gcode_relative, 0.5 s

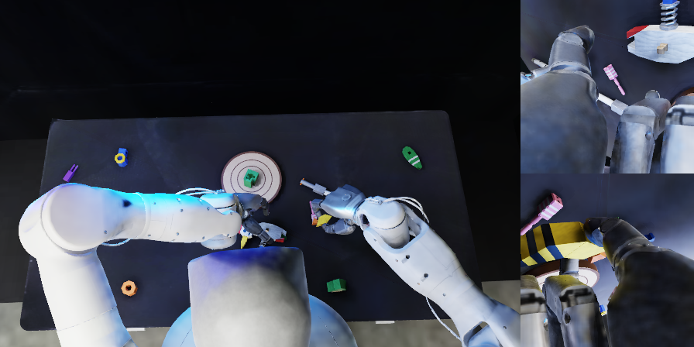R 383 -161 75, -7 24 -97, -94 -35 -2, 17, tips -44 -81 199, -43 -107 199, -26 -75 100, -5 -78 94, 13 -85 83. L 358 -10 104, -36 -36 -86, 89 12 -43, 77, tips -54 54 199, -55 143 199, -25 76 99, -4 79 94, 15 84 84. Camera 67 -8 1231, 36 0 -93, -1 -100 -1

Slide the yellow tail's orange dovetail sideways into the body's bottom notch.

T1 G91 G1 X-24.4 Y75.5 Z-23.0 A0.1 B1.2 C-2.6 S0.0
T2 G91 G1 X0.0 Y0.0 Z0.0 A0.0 B0.0 C0.0 S79.7
